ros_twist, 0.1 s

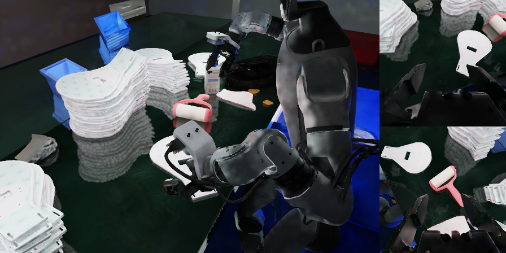R 217 -276 151, 45 43 -79, 65 -76 -4, 63. L 232 205 125, 61 -48 -64, -60 -80 3, 82. Camera 146 632 521, 14 -83 -54, -99 -17 0

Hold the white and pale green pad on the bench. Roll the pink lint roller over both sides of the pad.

right_twist: {linear: {x: 0.032, y: -0.019, z: -0.049}, angular: {x: -0.45, y: 0.39, z: 0.39}}
right_gripper: {position: 0.062}
left_twist: {linear: {x: 0.000, y: -0.079, z: -0.049}, angular: {x: 0.15, y: 0.13, z: -0.31}}
left_gripper: {position: 0.082}
